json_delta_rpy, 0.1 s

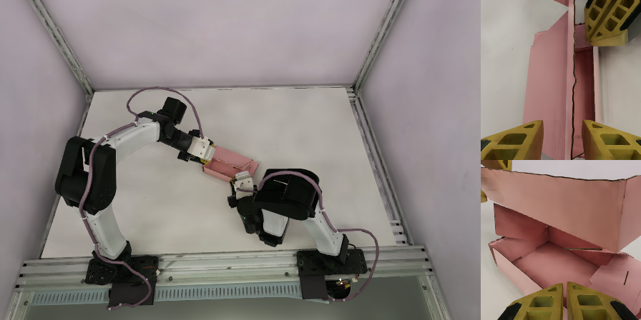R 270 -34 61, 95 26 -15, 26 -97 1, 0. L 329 53 119, -1 -70 -71, -85 39 -36, 25. Camera -179 -23 900, 53 -3 -85, -4 -100 1

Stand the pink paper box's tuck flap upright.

{"left": {"position": {"x": 0.6, "y": -0.2, "z": 0.2}, "grip": 0.13}}
